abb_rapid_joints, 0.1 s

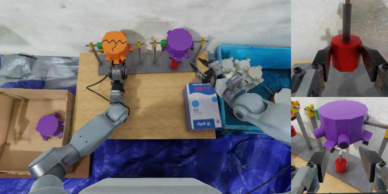R joints 23 18 -97 109 77 16 9, 539 -205 375, 78 48 -39, 52 -85 -1, 45. L joints 46 -65 26 -72 -32 -24 -41, 628 151 245, 100 2 -5, 2 -100 0, 42. Camera 143 1 1184, 28 1 -96, 0 -100 -2
T_ROB_R: MoveAbsJ [23.4,17.9,-97.0,109.1,76.5,16.0,9.5], vmax, fine, tool0;
T_ROB_R: g_MoveTo 44.6;
T_ROB_L: MoveAbsJ [45.8,-64.5,25.7,-71.5,-32.4,-23.8,-41.2], vmax, fine, tool0;
T_ROB_L: g_MoveTo 42.0;

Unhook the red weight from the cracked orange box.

T_ROB_R: g_MoveTo 45.3;
T_ROB_L: MoveAbsJ [45.8,-63.7,25.6,-73.4,-32.4,-22.8,-41.6], vmax, fine, tool0;
T_ROB_L: g_MoveTo 0.0;
